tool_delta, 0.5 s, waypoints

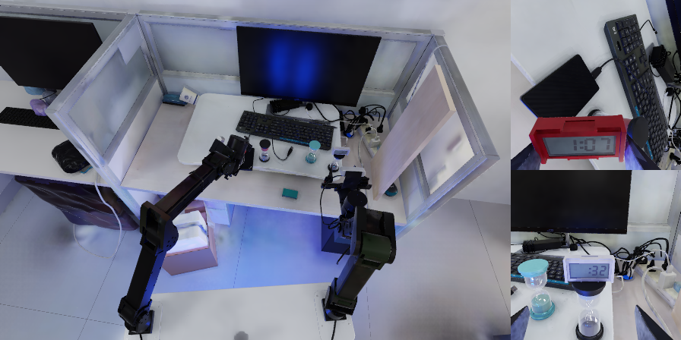R 324 812 565, 5 -1 100, 100 -2 -5, 81. L -62 809 629, 10 67 74, 48 -68 55, 62. Camera 989, 0 82 57, 100 0 0

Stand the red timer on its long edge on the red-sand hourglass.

R500500500500500500501 L477560515471523565486
